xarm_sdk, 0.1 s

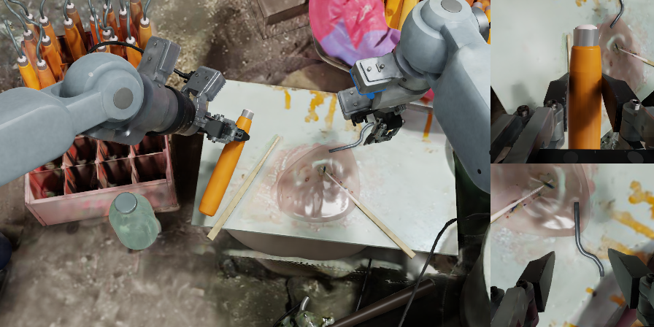R 655 -87 277, 5 17 -98, 87 47 13, 50. L 576 115 326, 33 -51 -79, -37 -85 39, 27. Camera 107 9 1203, 43 9 -90, 20 -98 0
right.set_servo_cartesian([654.8, -86.5, 277.2, 172.6, -7.1, 119.5])
right.set_gripper_position(415)
left.set_servo_cartesian([576.2, 114.6, 326.3, 154.1, -28.1, -10.7])
left.set_gripper_position(223)

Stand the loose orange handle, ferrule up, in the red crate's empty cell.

right.set_servo_cartesian([655.1, -83.6, 262.1, 172.8, -6.7, 119.4])
right.set_gripper_position(162)
left.set_servo_cartesian([576.1, 114.4, 326.2, 154.1, -28.1, -10.7])
left.set_gripper_position(0)
